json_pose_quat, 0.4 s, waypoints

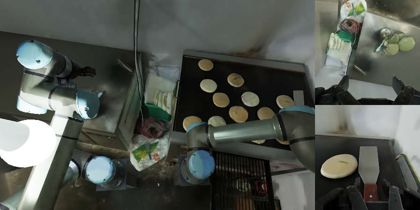R 288 -1023 187, 88 -5 -47, -7 -100 -1, 49. L 378 289 574, 46 0 -89, -1 100 0, 87. Camera -108 -23 1178, 47 -2 -88, -5 -100 0
{"right": {"position": [0.288, -1.023, 0.187], "rotation": [0.014, 0.857, -0.030, 0.513], "gripper": 0.049}, "left": {"position": [0.378, 0.289, 0.574], "rotation": [0.239, -0.003, 0.971, 0.000], "gripper": 0.087}}

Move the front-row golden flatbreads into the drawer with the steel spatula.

{"right": {"position": [0.292, -1.024, 0.159], "rotation": [0.015, 0.853, -0.029, 0.521], "gripper": 0.048}}
